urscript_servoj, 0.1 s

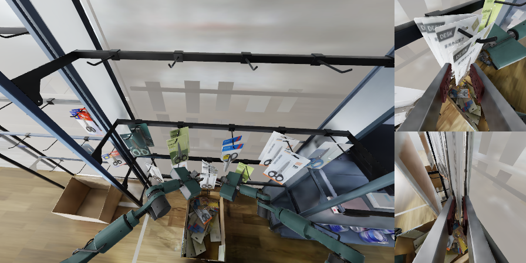R joints 143 -91 30 21 -23 32 -139, 646 -108 578, 47 77 -43, 86 -52 1, 8. L joints -112 -100 141 -86 4 40 3, 613 -10 692, 47 -64 -60, -80 -60 2, 23. Base. Camera 303 0 1383, 68 0 -73, 0 -100 0
servoj([2.4897, -1.5894, 0.5166, 0.3600, -0.3941, 0.5649, -2.4230]) # right
rq_move(233) # right
servoj([-1.9534, -1.7423, 2.4596, -1.5047, 0.0644, 0.7027, 0.0504]) # left
rq_move(187) # left
set_base([0.000, 0.000, 0.0000])

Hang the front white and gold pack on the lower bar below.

rq_move(246) # right
servoj([-2.0400, -1.6844, 2.4950, -1.4568, -0.1028, 0.6674, 0.1222]) # left
rq_move(188) # left
